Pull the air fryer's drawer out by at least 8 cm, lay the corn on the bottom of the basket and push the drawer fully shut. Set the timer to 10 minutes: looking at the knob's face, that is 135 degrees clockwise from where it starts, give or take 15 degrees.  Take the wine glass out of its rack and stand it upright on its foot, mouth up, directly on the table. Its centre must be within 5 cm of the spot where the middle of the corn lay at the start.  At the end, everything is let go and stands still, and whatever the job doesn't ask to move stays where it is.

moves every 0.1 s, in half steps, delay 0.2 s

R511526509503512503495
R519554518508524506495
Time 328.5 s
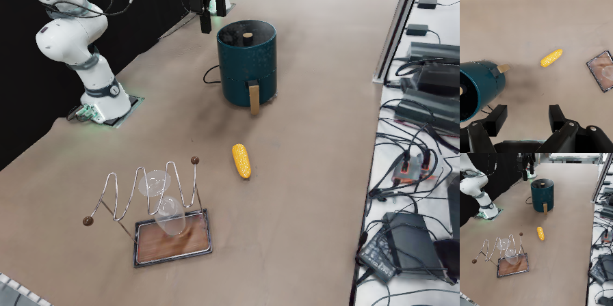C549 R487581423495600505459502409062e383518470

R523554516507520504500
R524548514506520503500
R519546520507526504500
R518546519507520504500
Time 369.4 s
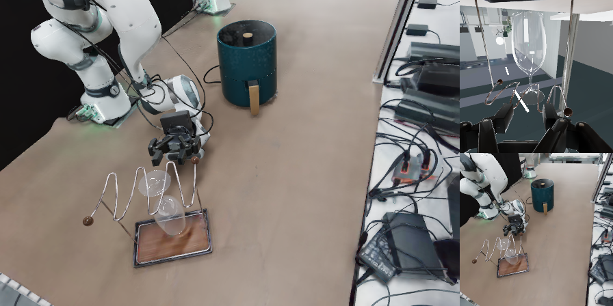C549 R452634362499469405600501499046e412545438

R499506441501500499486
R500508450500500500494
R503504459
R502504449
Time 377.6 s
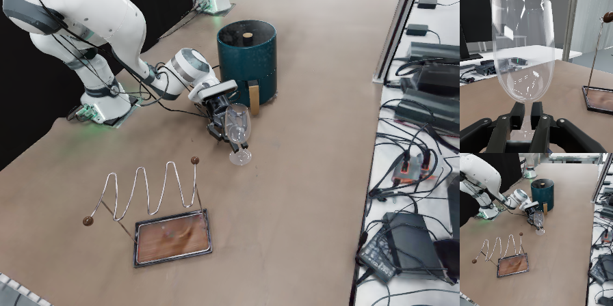C549 R497662394540531414409498458010e397548423

R504508496
R504508499
R506510500e500520486
R503510500e499520484
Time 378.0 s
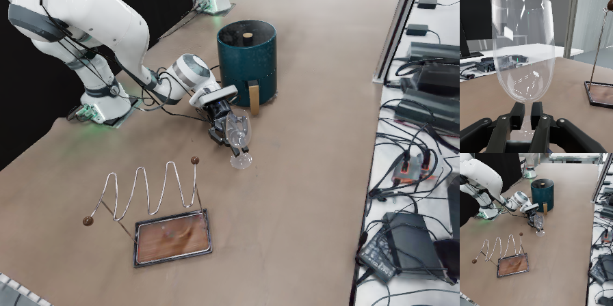C549 R498665393541531414410500457010e398551421

R501508499
R503498497
R503492497
R501492499
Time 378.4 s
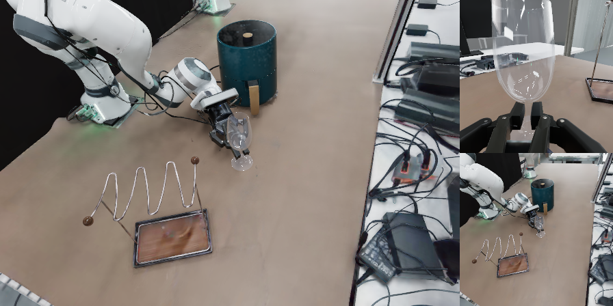C549 R498668394541531414410500457010e399555419

R501492499
R501492499
R501494499
hold
hold
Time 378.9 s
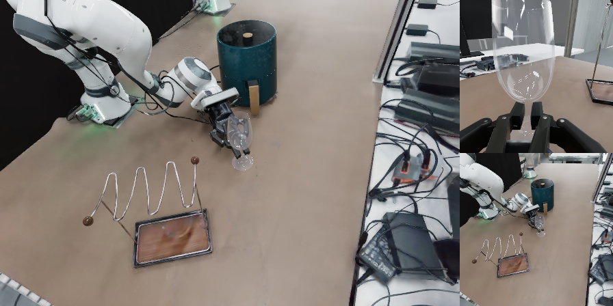C549 R498667394541531414410500457010e399555419

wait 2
R500508500
R500514500
R500518500
R503518500
R503516500
R503518500
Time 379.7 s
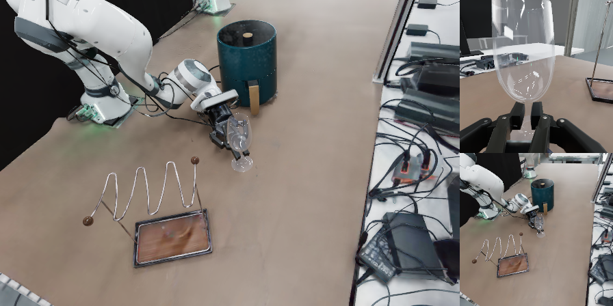C549 R498669394541531414410500457010e399556418

R503514500
R503508500
hold
hold
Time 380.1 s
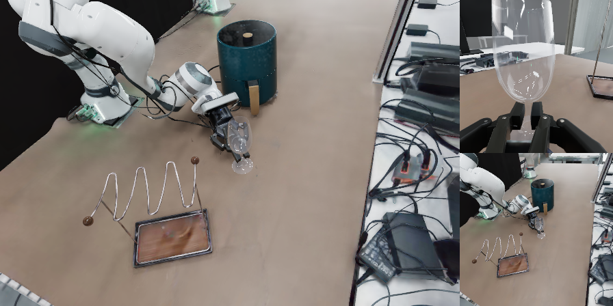C549 R498672394541531414410500457010e401558418

hold
R501502499500500500540
R501502499501500501540
R500500500501500501540
R499502501501500501540
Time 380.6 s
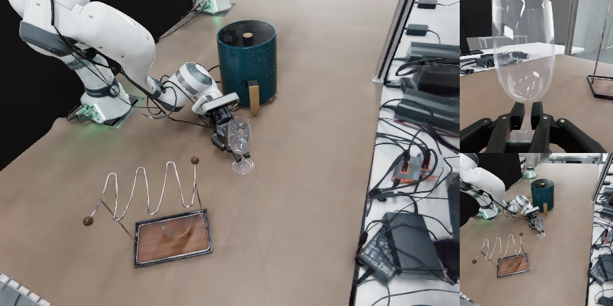C549 R498672393541530414410500457017e401558418

R489492521500500500538
R480486538500500500531
R476480542500500500524
R487488521500502500517
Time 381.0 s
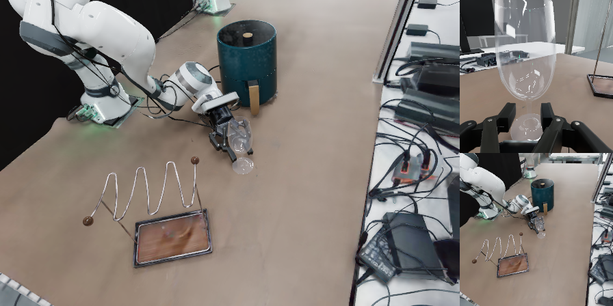C549 R497671397541531414410500457045e401557418

R490492512500502500510
R490494515
R488494522e489504491
R491492517e488506490
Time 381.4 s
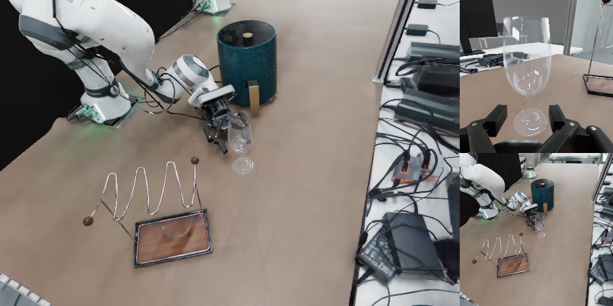C549 R495669402541531414410500457062e401555419

R491496511
R493496510
R495492513
R492492512
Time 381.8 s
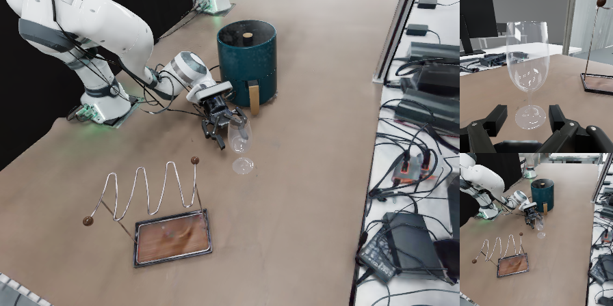C549 R493668405541531414410500457062e400556419

R494494508e488506490
R496498501e489508488
hold
hold
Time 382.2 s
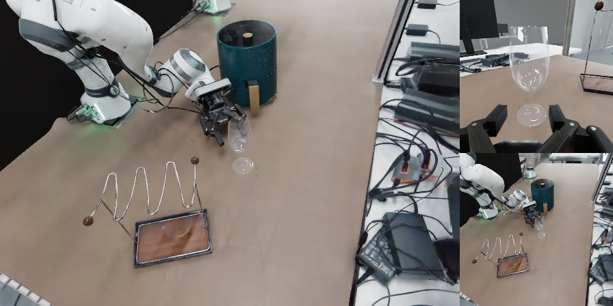C549 R492667407540531414410500457062e400556418

hold
hold
hold
hold
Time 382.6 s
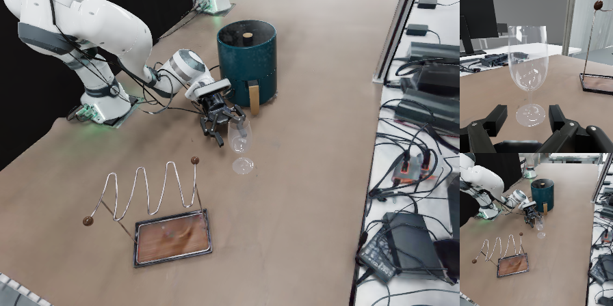C549 R492667406540531414410500457062e399557418

hold
hold
hold
hold
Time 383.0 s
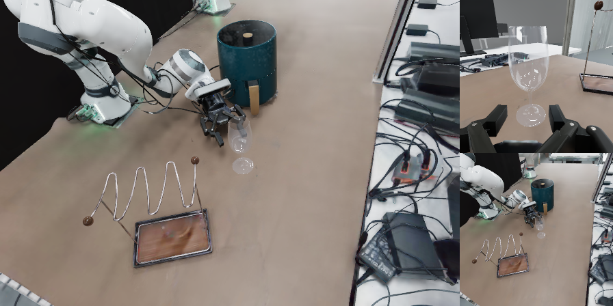C549 R492667406541531414410500457062e399557418

hold
hold
hold
hold
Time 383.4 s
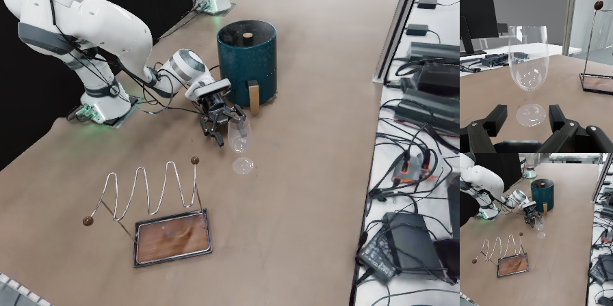C549 R492667406541531414410500457062e399557418

hold
hold
hold
hold
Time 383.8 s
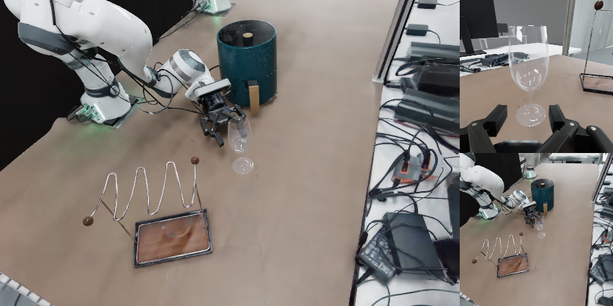C549 R492667406541531414410500457062e399557418

done
